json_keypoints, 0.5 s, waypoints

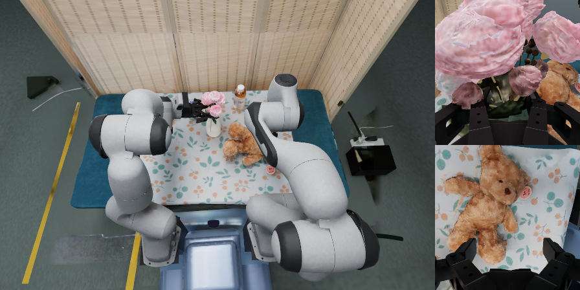R 332 -247 307, 2 0 -100, -100 -2 -2, 85. L 527 -8 213, 12 -95 -29, -99 -12 0, 41. Camera -199 -22 1200, 48 -1 -88, -4 -100 -1
{"right": {"points": [329.7, -247.3, 426.8, 384.2, -246.4, 307.7, 279.2, -248.0, 305.9]}, "left": {"points": [512.6, 105.5, 247.9, 496.2, -12.1, 212.9, 556.9, -4.7, 213.1]}}

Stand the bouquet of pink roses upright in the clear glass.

{"left": {"points": [518.8, 105.2, 243.0, 521.3, -10.4, 209.1, 543.5, -7.8, 209.2]}}
